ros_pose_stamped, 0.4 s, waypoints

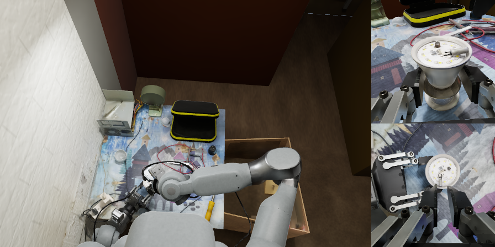R 333 117 114, 24 29 -93, 75 -67 -1, 16. L 361 134 39, 84 -45 -31, -47 -88 0, 39. Camera 9 -17 1295, 47 1 -88, 7 -100 2
right_pose: {position: {x: 0.3330, y: 0.1170, z: 0.1143}, orientation: {x: -0.896, y: -0.400, z: -0.174, w: 0.084}}
right_gripper: {position: 0.0159}
left_pose: {position: {x: 0.3611, y: 0.1338, z: 0.0388}, orientation: {x: 0.783, y: -0.199, z: 0.572, w: 0.143}}
left_gripper: {position: 0.0389}

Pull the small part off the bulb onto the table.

right_pose: {position: {x: 0.3406, y: 0.1254, z: 0.0809}, orientation: {x: -0.896, y: -0.400, z: -0.174, w: 0.079}}
right_gripper: {position: 0.0151}
left_pose: {position: {x: 0.3611, y: 0.1341, z: 0.0387}, orientation: {x: 0.782, y: -0.199, z: 0.572, w: 0.143}}
left_gripper: {position: 0.0196}
